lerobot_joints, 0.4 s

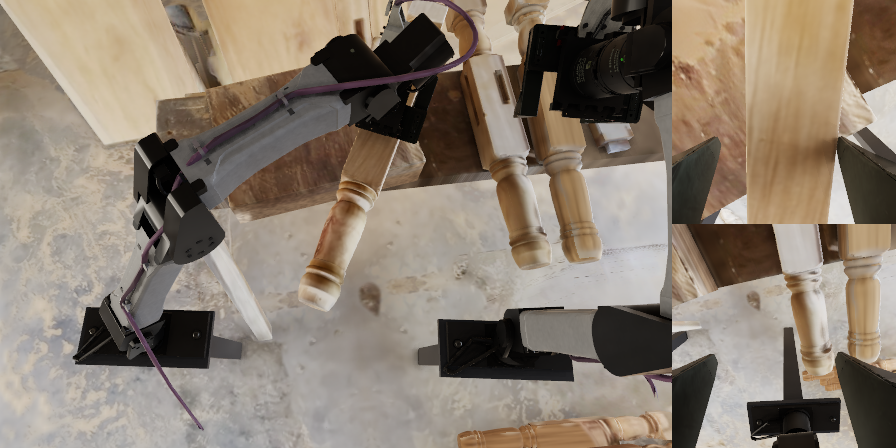R joints 4 84 102 -80 3 7, 290 -292 300, 49 -1 -87, -5 -100 -1, 87. L joints -53 128 128 -62 -20 -31, 343 -71 171, 53 -14 -84, -28 -96 -2, 87. Camera -44 -12 815, 30 0 -95, 3 -100 1
{"right_j1.pos": 4.4, "right_j2.pos": 83.8, "right_j3.pos": 102.3, "right_j4.pos": -79.7, "right_j5.pos": 2.8, "right_j6.pos": 6.6, "right_grip.pos": 100, "left_j1.pos": -52.6, "left_j2.pos": 128.2, "left_j3.pos": 127.6, "left_j4.pos": -62.2, "left_j5.pos": -19.6, "left_j6.pos": -30.8, "left_grip.pos": 100}

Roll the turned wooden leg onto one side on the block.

{"right_j1.pos": 13.0, "right_j2.pos": 84.0, "right_j3.pos": 99.6, "right_j4.pos": -76.5, "right_j5.pos": 9.7, "right_j6.pos": 18.0, "right_grip.pos": 100, "left_j1.pos": -50.8, "left_j2.pos": 122.1, "left_j3.pos": 129.8, "left_j4.pos": -65.2, "left_j5.pos": -18.0, "left_j6.pos": -27.6, "left_grip.pos": 100}
